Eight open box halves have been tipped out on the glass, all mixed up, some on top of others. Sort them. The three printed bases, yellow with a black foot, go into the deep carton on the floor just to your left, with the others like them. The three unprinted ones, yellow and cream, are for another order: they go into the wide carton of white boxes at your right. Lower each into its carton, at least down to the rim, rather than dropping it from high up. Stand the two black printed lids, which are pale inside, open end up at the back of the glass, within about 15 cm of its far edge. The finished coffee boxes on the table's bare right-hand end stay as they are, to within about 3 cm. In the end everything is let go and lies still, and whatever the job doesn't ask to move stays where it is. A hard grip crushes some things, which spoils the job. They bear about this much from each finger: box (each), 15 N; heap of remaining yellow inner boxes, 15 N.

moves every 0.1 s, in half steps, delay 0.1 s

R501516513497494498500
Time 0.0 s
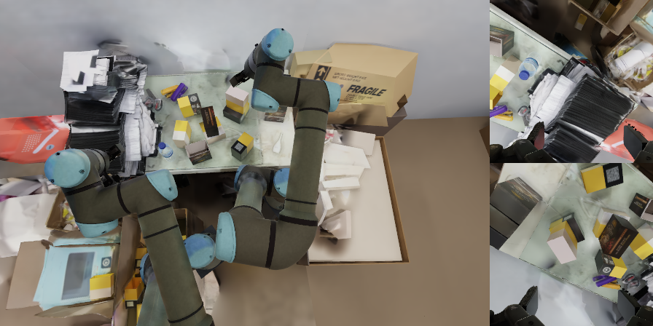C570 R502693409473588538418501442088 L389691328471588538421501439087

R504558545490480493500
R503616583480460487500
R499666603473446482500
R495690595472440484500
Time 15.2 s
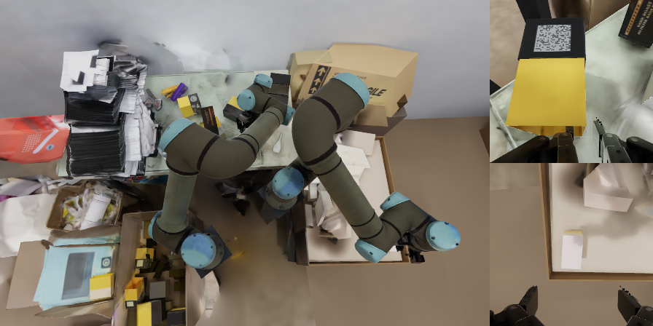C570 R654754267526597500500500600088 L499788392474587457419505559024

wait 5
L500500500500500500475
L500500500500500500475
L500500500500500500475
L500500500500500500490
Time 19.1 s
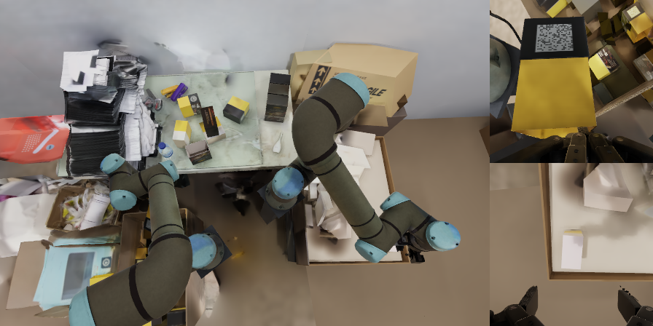C570 R654754267526597500500500600088 L411776306529592474417537541001

L499504494
hold
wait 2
L493506503
L476528508503498499498
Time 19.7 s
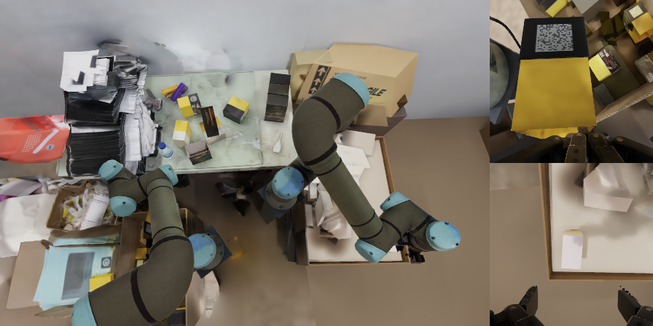C570 R654754267526597500500500600088 L411778303529592475417537541001

L451560509506496499498
L428592508509494497498
L414618496511494495498
L406638479511494495498
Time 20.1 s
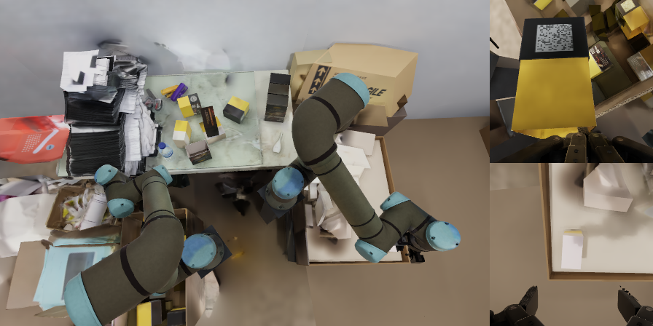C570 R654754267526597500500500600088 L402789305531593480416537540001

L408650461512494496498
L419654444513494499498
L436648434513494499498
L453630433510496499498
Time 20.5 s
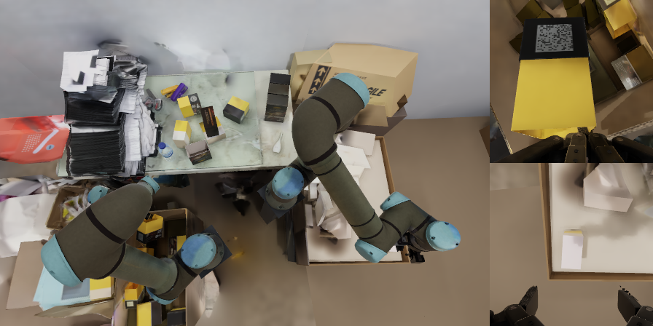C570 R654754267526597500500500600088 L384820296534594490415535540001

L470604440507496500498
L482564462
L493528481
L499508494
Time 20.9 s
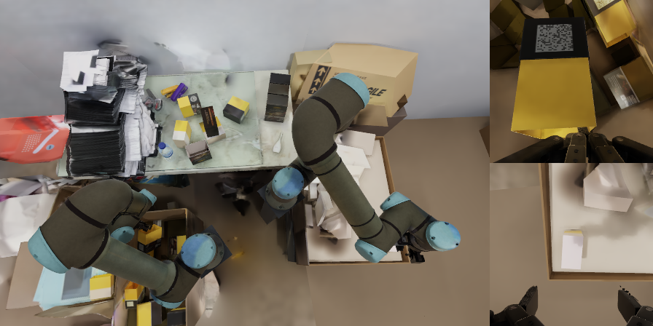C570 R654754267526597500500500600088 L381833288534594494414533539001

hold
hold
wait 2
L498500499501500498540
L498500499501500498540
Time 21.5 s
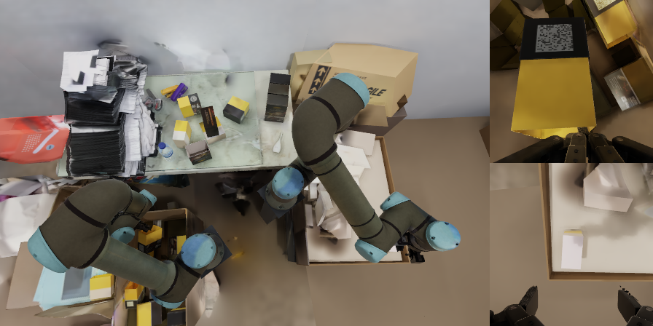C570 R654754267526597500500500600088 L381834288534594494414533539001

L500500500501500498540
L502500501500500500540
L500500500500500500540
L501500498500500500540
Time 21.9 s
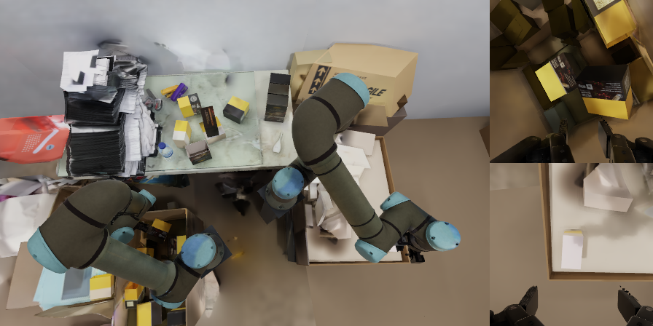C570 R654754267526597500500500600088 L380834288534594494415534540043

L501500498500500500537
L500500500500500500525
L500500500500500500514
hold
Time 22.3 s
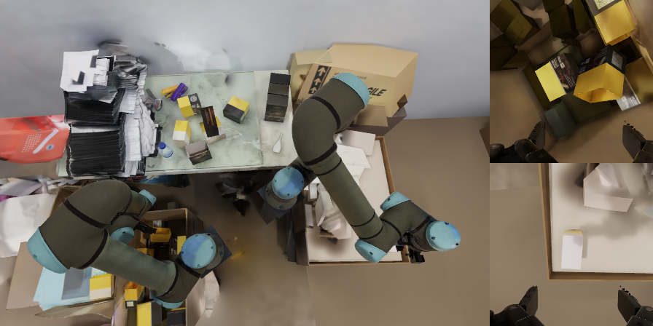C570 R654754267526597500500500600088 L381834288534594494415534540086

hold
hold
L496494502
L491482506
L480464516
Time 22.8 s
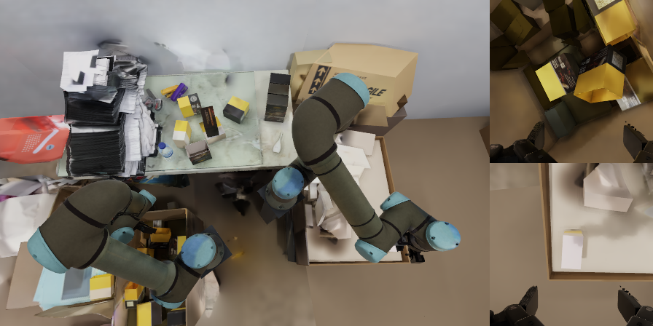C570 R654754267526597500500500600088 L380833288535594494415534539087

L471442522
L465422527
L463400531
L465382532
